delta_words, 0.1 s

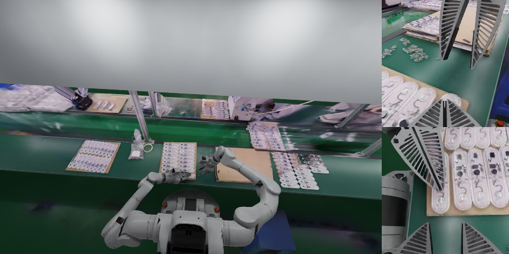R 94 1183 550, -40 91 2, 5 0 100, 44. L 8 1216 540, 77 54 34, 40 0 -92, 1. Camera 1255, 1 76 65, 100 -2 0

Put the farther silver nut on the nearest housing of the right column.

R right 0 tipaway 0 open 1 L down 6 away 2 tipaway 0 close 1
